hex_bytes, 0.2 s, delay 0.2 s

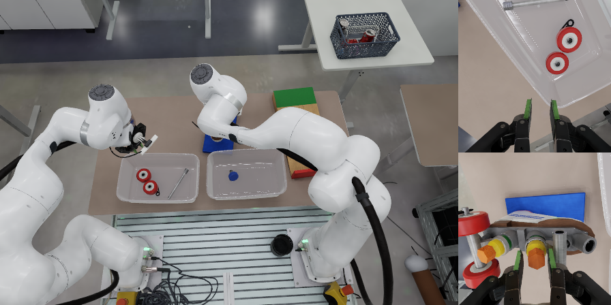R -38 954 634, 11 96 24, -14 26 -96, 34. L -351 971 484, 0 100 0, -59 0 -81, 27. Camera 1179, 1 90 43, 100 -1 0

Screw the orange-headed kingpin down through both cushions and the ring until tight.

80C8087FD83575D5C99DC800800800800800800B08
